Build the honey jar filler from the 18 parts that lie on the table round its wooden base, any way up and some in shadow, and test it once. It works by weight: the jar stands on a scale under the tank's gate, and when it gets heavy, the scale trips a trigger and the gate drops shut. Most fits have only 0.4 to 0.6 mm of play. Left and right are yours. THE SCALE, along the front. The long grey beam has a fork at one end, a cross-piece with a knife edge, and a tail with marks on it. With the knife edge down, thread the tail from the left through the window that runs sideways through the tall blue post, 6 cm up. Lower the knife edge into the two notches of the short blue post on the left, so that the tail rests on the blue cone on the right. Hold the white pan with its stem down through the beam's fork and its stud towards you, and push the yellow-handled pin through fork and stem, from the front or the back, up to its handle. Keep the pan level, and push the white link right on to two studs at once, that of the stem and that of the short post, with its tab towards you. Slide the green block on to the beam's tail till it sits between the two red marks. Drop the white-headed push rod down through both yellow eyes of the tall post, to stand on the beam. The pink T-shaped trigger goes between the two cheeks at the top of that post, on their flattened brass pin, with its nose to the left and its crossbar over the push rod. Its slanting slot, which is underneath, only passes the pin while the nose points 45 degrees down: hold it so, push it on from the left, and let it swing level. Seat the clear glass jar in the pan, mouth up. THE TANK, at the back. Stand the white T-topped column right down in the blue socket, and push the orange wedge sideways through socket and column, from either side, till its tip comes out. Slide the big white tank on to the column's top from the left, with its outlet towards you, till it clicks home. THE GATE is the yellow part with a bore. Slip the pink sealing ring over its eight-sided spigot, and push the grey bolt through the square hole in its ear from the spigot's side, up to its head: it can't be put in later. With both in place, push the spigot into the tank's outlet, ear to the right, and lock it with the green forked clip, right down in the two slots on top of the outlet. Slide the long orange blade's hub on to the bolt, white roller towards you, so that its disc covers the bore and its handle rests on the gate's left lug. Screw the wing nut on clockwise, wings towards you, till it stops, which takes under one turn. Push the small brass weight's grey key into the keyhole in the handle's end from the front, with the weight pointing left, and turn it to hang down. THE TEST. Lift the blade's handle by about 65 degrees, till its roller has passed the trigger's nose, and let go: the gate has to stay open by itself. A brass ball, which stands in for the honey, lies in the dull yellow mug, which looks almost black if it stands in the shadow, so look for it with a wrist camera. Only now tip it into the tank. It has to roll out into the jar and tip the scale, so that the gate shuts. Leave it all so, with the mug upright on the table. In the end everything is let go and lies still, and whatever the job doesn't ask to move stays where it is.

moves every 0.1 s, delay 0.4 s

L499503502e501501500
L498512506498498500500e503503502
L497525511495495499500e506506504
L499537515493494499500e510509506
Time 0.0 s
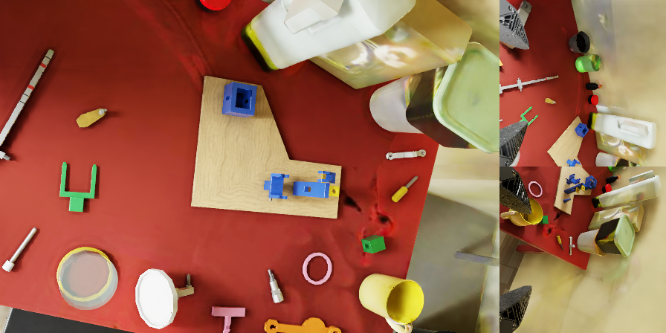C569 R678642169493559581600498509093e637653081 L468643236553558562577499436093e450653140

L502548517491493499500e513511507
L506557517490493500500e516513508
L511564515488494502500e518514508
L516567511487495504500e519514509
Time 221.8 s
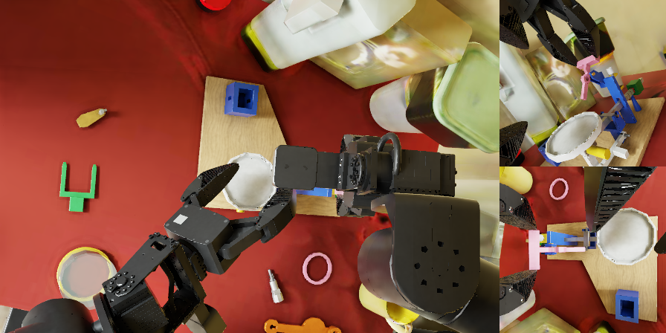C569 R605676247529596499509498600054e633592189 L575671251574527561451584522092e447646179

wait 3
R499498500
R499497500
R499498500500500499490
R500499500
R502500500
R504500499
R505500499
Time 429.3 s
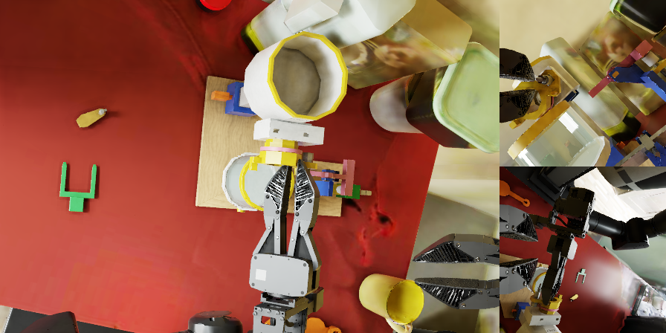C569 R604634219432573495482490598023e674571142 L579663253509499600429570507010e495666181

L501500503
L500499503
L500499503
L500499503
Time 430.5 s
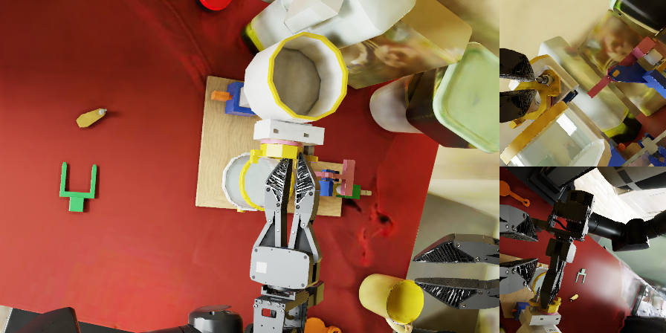C569 R604634219432573495482490598023e674571142 L580663255509499600429570507010e496666182

hold
hold
L500500500500500499517
L500500500500500500517
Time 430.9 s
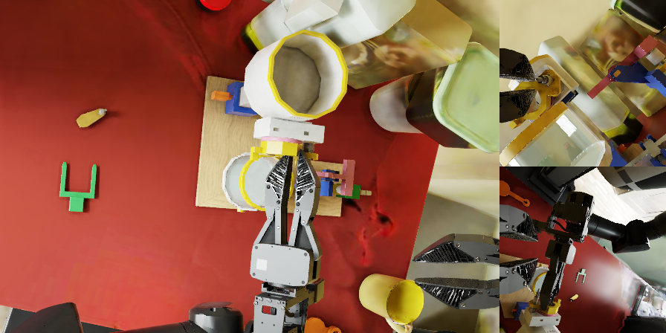C569 R604634219432573495482490598023e674571142 L580663256509498600429570508010e496665184

L500500500500500500515
L500500500500500500506
hold
hold
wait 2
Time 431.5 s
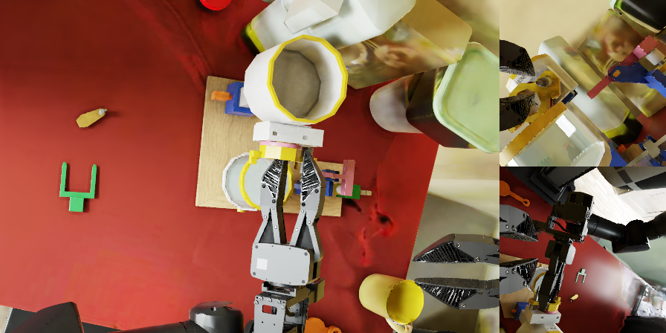C569 R604634219432573495482490598023e674571142 L580663256509498600429570508025e496665184

L499500494
L499500488
L497489478499500500519
L495478472499500500519
L486465480500500499515
L477462490500500500506e473499496
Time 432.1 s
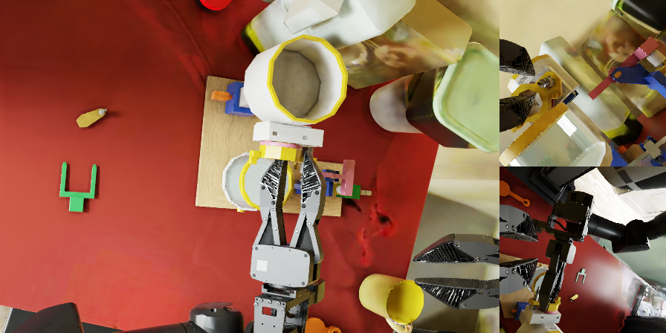C569 R604634219432573495482490598023e674571142 L579662253509498600429570507027e495666183

L483474498e481500495
L492492500
hold
hold
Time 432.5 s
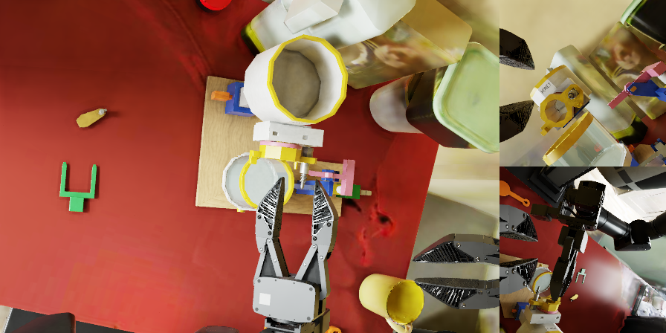C569 R604634219432573495482490598023e674571142 L574650246509499600429570507043e490666182

hold
hold
L498500501e497500500
L493502504502500502500e492499499
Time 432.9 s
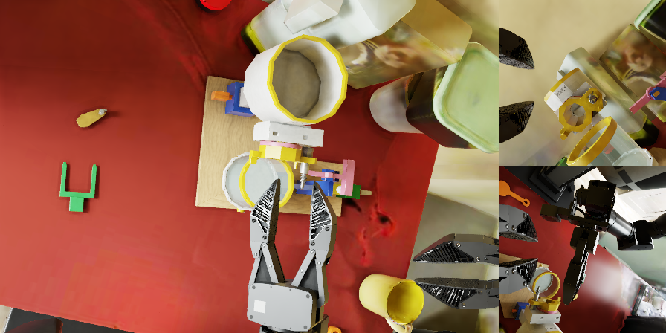C569 R604634219432573495482490598023e674571142 L573649246509499600429570507043e487666181

L486504508503499505500e485498498
L477507512505498508500e478497498
L471508515507498511500e471494497
L465510517508498514500e464491496
L460510518509499517500e459488495
L456509519510499520500e454483494
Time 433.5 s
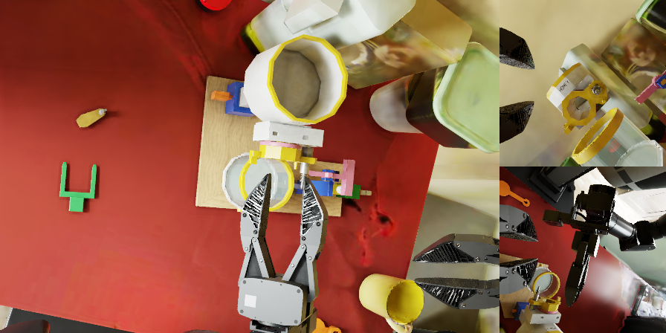C569 R604634219432573495482490598023e674571142 L567651250508494599424564510043e480664180

L454508518511500522500e452478494
L455506516511503524500e450472495
L456506515511505528500e448464495
L458505512512506530500e450458497
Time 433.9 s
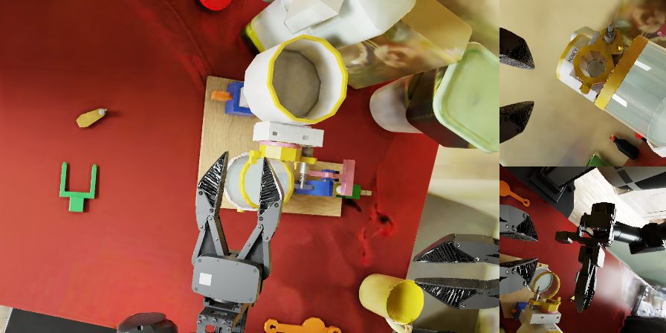C569 R604634219432573495482490598023e674571142 L552654257511482598411542517043e464658178

L462504510512508532500e453451499
L467506507510511534500e457444501
L472507505509514536500e462438503
L478509501508517537500e469433507
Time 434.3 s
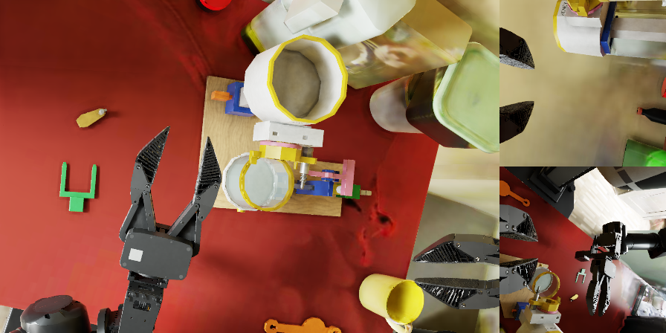C569 R604634219432573495482490598023e674571142 L536656262528473592404501529043e445643177

L483512498507518538500e478430512
L487517495506520540500e487428516
L490520492505522540500e497428520
L489523490503523540500e507429523
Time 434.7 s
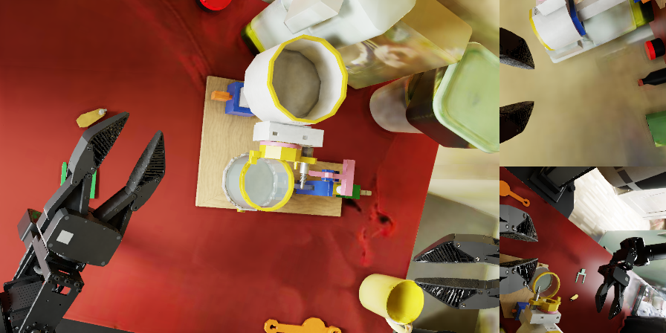C569 R604634219432573495482490598023e674571142 L527659263555482582421457544043e433623179

L493527487502525539500e518432529
L493529485501526539500e527437531
L492532484500526539500e535443532
L492530483500526537500e542449532
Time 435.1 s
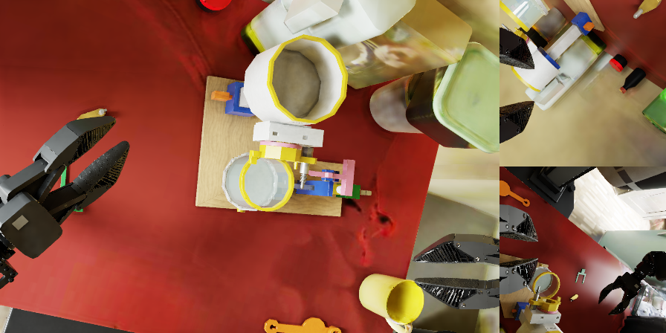C569 R604634219432573495482490598023e674571142 L522669259580522556480421558043e432592188

L493529481499526535500e548456532
L492528481499526533500e553464531
L492526482499526531500e556472529
L493525483499525530500e557479526
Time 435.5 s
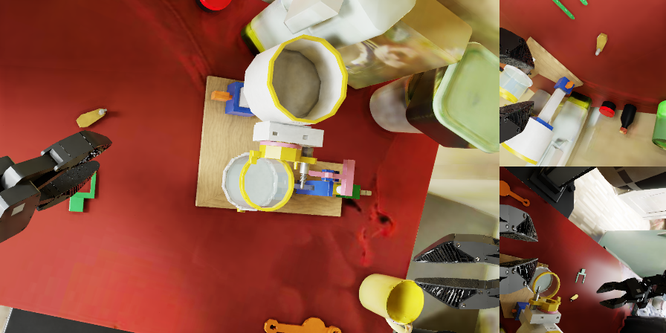C569 R604634219432573495482490598023e674571142 L518682252571564527544428554043e445570199

L494522485500523527500e556485522
L497519485500522524500e554491519
L498518485499521522500e551496516
L500515487499519519500e547499513
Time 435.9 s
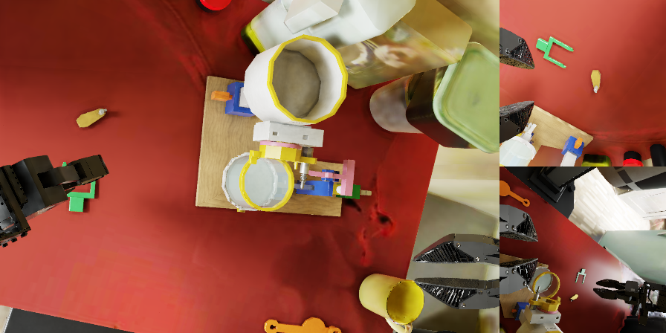C569 R604634219432573495482490598023e674571142 L515692246546589507582455535043e463560209

L501513490500517515500e541502509
L501510492500514513500e534503507
L501508493500511510500e527503505
L502506495500508507500e520503503
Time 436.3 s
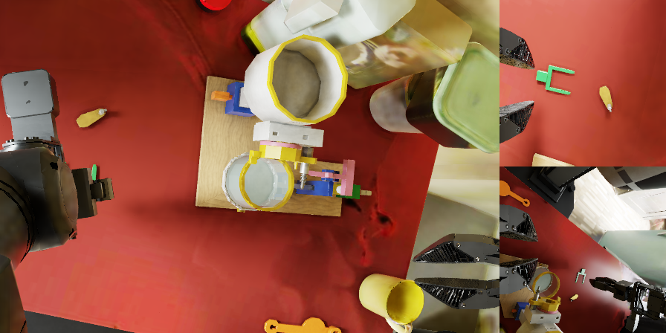C569 R604634219432573495482490598023e674571142 L513699240516599497598484509043e483556215

L501504497500505504500e512502502
L501502499e505501501
hold
hold
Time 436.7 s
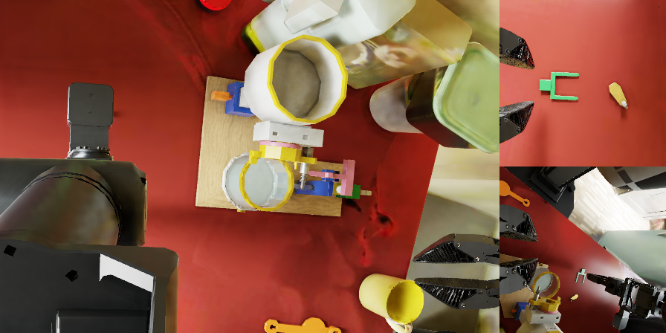C569 R604634219432573495482490598023e674571142 L513702237501600496600499493043e494557218

hold
hold
hold
hold
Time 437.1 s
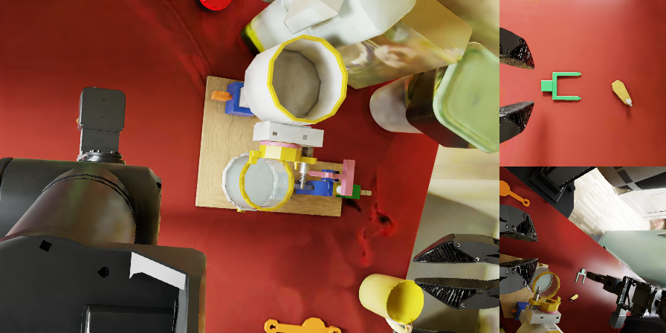C569 R604634219432573495482490598023e674571142 L513703237500600496600500491043e497558219

hold
L500506500
L500512500
L501515498
L501515498
L501515498499499500500
L501511498e510508504
L501511499e511508503
L499513500
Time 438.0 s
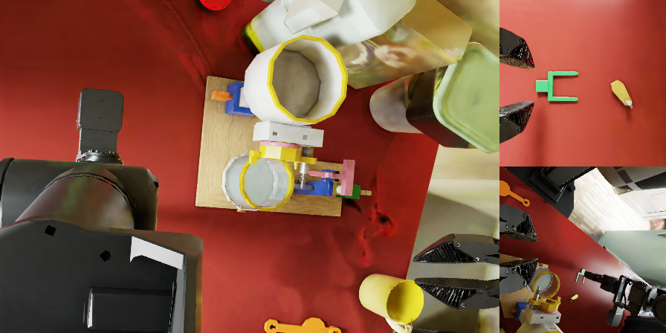C569 R604634219432573495482490598023e674571142 L513708237500600496600500491043e498561220

L498516499
L499511498
L500507498
L501506499
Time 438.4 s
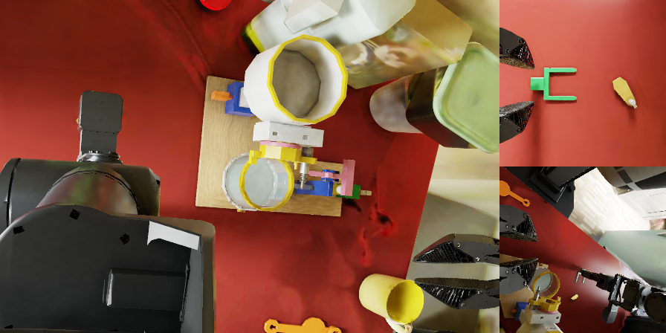C569 R604634219432573495482490598023e674571142 L514714237500600496600500492043e500565222

L501504500500500500460
L501501500500500500460e505500500
L501500500500500500466
L499500500500500500482
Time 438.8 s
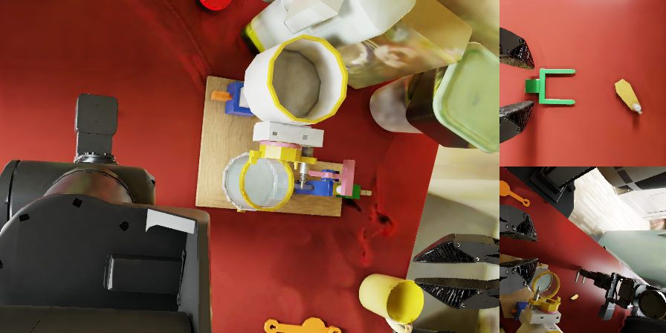C569 R604634219432573495482490598023e674571142 L513717236500600495600500492043e501568223

L499500500500500500482
L499500500500500500482
L499494499
L499488499
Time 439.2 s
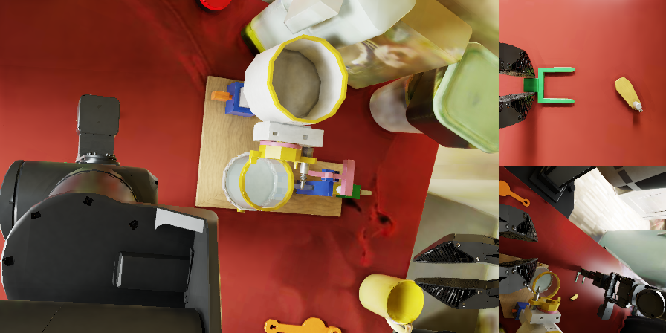C569 R604634219432573495482490598023e674571142 L514717236500600496600500492019e502568223

L500472500
L500460501
L500472503
L500489502
L499499498
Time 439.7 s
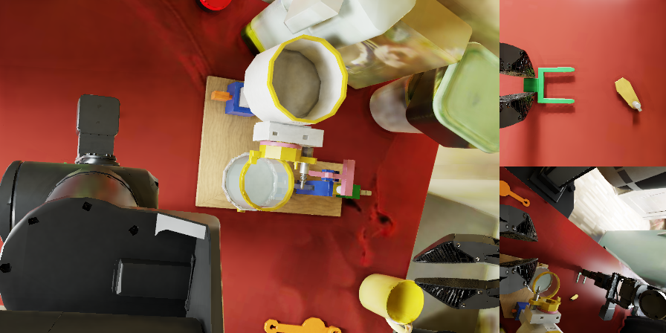C569 R604634219432573495482490598023e674571142 L514710236500600495600500491019e501564221

hold
hold
L500499500500498499490e498499500
L501497502500496497490e492498499
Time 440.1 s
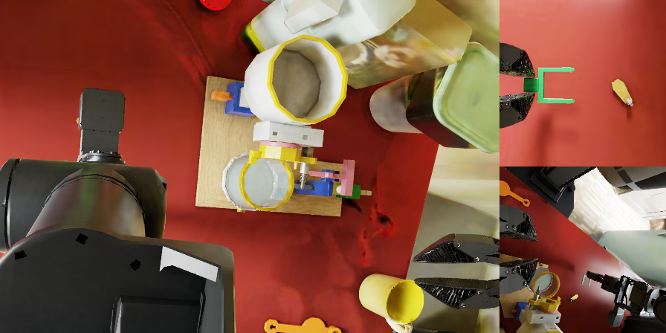C569 R604634219432573495482490598023e674571142 L514705236500600496600500491019e500558219

L502495505501493494490e484497498
L504493508502489491490e476496497
L505490512503486488490e469495495
L506487514503483484490e462496493
L507484517504480481490e455497490
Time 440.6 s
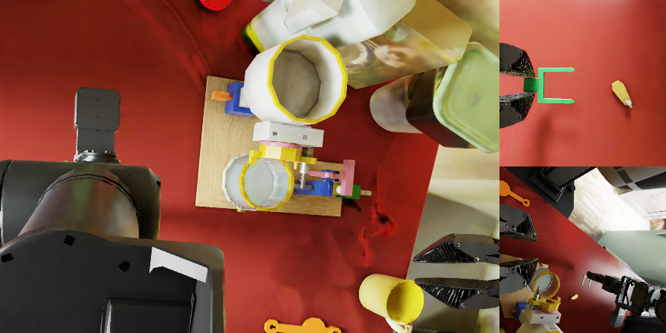C569 R604634219432573495482490598023e674571142 L514704237504600496600496496019e496558218

L507481520504478479490e450500487
L508478522504477477490e446504483
L509475525505475475490e443508480
L509472525506473473490e442514476
